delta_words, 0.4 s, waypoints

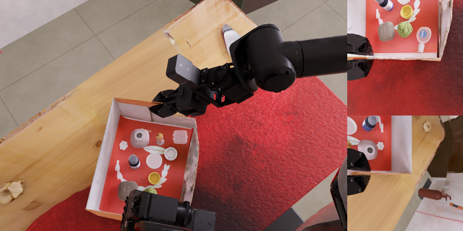R -53 852 382, -70 70 11, 16 0 99, 4. L -109 851 104, -34 94 6, -16 0 -99, 4. Camera 970, 0 92 39, 100 0 0

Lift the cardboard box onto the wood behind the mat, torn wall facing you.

R right 22 up 4 away 105 cw 19 close 4 L left 62 up 3 away 138 cw 18 close 4
